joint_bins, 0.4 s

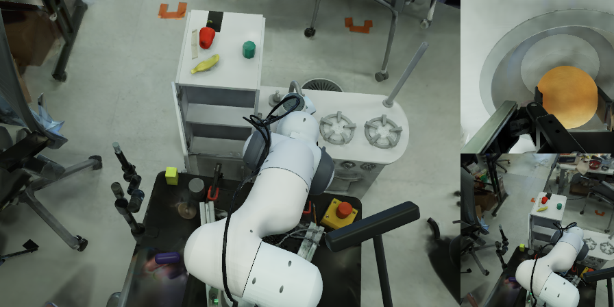R joints -11 100 6 -53 -21 169 13, 707 -57 -381, 30 -2 -95, 8 100 0, 54. Camera -190 7 1106, 45 8 -89, 17 -98 0

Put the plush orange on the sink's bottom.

124 130 132 131 116 126 134 40
